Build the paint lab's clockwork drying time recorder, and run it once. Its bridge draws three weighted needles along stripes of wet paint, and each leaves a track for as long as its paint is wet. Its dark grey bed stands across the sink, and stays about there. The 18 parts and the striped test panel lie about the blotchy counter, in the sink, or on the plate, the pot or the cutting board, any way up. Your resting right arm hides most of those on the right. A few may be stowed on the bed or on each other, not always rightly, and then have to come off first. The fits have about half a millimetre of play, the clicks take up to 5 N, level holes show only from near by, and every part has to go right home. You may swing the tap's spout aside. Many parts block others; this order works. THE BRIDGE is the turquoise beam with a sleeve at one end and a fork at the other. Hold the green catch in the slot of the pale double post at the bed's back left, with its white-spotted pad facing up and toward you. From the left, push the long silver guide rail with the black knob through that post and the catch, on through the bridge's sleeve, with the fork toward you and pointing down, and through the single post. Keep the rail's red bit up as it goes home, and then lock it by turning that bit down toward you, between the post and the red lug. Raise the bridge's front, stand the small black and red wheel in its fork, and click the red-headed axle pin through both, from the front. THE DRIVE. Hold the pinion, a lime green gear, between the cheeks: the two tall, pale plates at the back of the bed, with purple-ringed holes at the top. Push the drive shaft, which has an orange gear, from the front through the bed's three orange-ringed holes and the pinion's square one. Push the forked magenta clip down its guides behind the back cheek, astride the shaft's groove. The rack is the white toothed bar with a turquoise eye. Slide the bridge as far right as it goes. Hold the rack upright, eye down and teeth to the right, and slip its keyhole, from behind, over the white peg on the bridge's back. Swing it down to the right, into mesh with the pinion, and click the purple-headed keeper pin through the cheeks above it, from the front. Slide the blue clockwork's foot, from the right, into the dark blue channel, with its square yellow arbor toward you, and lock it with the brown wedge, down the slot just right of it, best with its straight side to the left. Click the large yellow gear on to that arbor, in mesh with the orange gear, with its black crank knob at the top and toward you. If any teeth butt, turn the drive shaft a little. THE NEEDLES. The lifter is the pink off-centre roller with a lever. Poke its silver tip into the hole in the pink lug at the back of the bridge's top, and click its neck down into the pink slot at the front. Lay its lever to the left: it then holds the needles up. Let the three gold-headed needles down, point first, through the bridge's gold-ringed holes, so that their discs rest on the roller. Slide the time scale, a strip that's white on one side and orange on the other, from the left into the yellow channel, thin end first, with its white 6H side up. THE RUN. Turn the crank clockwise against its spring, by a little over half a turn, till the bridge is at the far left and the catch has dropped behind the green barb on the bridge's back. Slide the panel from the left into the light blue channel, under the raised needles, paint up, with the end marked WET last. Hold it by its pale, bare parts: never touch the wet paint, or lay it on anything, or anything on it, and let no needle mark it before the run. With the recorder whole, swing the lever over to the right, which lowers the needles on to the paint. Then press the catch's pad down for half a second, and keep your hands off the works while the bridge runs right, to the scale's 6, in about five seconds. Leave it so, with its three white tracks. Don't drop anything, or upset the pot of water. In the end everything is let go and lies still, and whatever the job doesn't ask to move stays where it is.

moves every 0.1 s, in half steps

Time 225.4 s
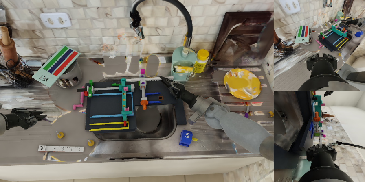C562 R523708382423500564500400500014e609644274 L406699332537579549580500439022e347614214

R504502499
R504502499
hold
R500500500
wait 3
R500500500500500500514
R500500500500500500512
R500500500500500500509
R498496498
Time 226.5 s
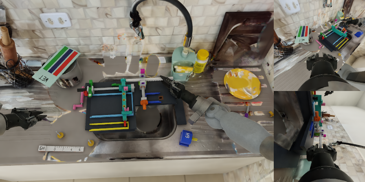C562 R524708383423500564500400500024e609644274 L406699332537579549580500439022e347614214

R498496498
R496498499
R495498497
R496498499
hold
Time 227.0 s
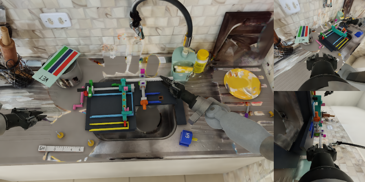C562 R523708382423500564500400500024e609644273 L406699332537579549580500439022e347614214

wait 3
R509500492
R518500485
R540500471499504504500
R552502460497506507500
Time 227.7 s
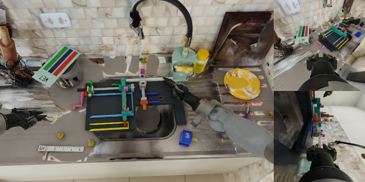C562 R528707379424499565502400500024e612643269 L406699332537579549580500439022e347614214

R566500458487518520500e530488452
R571492463481530532500e531488446
R572500457476538539500
R578500456473542545500
